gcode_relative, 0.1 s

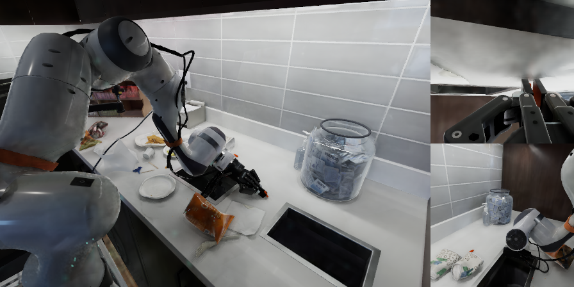R 589 -42 14, 29 -80 -52, 94 34 0, 9. Camera 43 -365 569, 60 64 -48, 72 -69 -2

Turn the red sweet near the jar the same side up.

G91 G1 X0.0 Y0.0 Z0.0 A0.0 B0.0 C0.0 S23.7
